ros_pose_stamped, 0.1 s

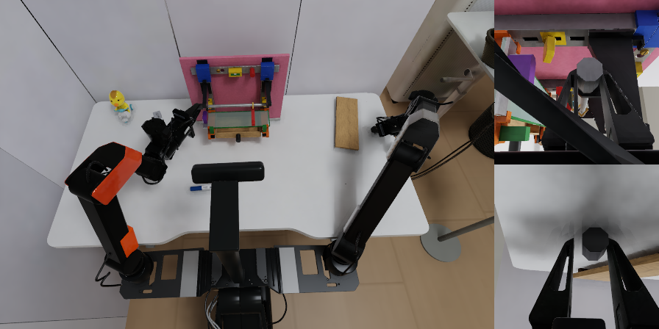R 428 -544 16, 47 17 -87, -34 94 0, 28. L 429 111 177, 86 -50 0, 0 0 100, 19. Camera -147 -32 806, 49 -1 -87, -5 -100 -1
right_pose: {position: {x: 0.4284, y: -0.5438, z: 0.0160}, orientation: {x: -0.165, y: 0.952, z: 0.045, w: 0.255}}
right_gripper: {position: 0.0278}
left_pose: {position: {x: 0.4289, y: 0.1106, z: 0.1767}, orientation: {x: 0.614, y: 0.354, z: 0.352, w: 0.612}}
left_gripper: {position: 0.0187}

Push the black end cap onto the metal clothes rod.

right_pose: {position: {x: 0.4284, y: -0.5425, z: 0.0152}, orientation: {x: -0.166, y: 0.951, z: 0.045, w: 0.256}}
right_gripper: {position: 0.0053}
left_pose: {position: {x: 0.4270, y: 0.1055, z: 0.1767}, orientation: {x: 0.615, y: 0.352, z: 0.349, w: 0.613}}
left_gripper: {position: 0.0063}
